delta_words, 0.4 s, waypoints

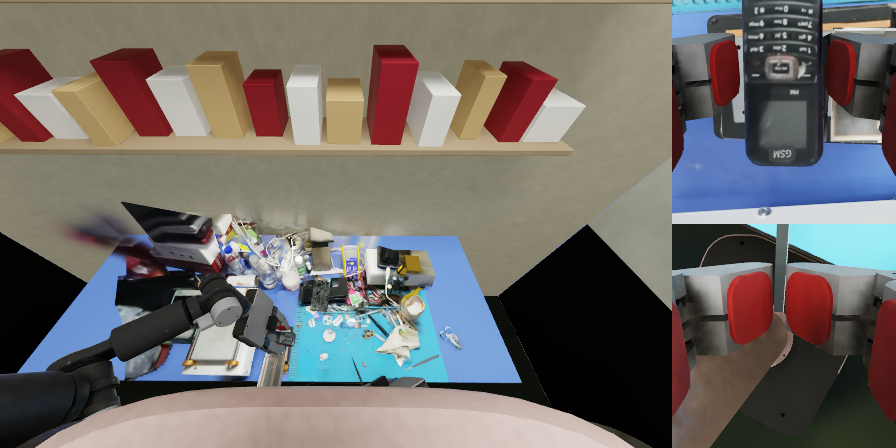R 90 889 80, -25 95 16, 90 17 39, 7. L -201 923 247, 24 97 -3, -9 -1 -100, 52. Base. Camera 943, 0 75 66, 100 0 0

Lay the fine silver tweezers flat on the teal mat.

R left 25 up 12 away 29 tipaway 3 ccw 21 tipright 1 close 1 L right 2 up 3 open 16
